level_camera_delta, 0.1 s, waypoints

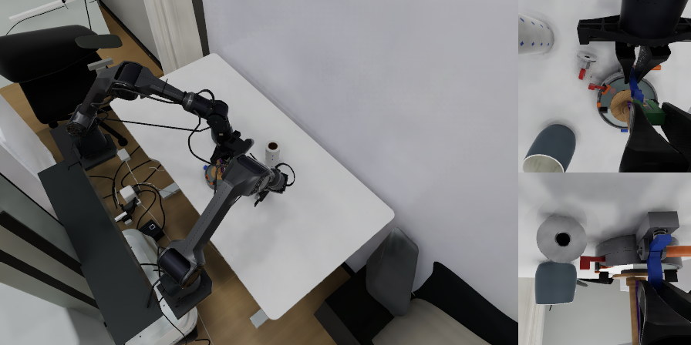R -89 1031 653, -69 56 46, -55 1 -84, 9. L -102 934 663, 8 100 -4, -55 1 -84, 21. Camera 1095, 0 84 55, 100 0 0

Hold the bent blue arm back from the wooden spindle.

R499499499500500501491 L496507501500498501479
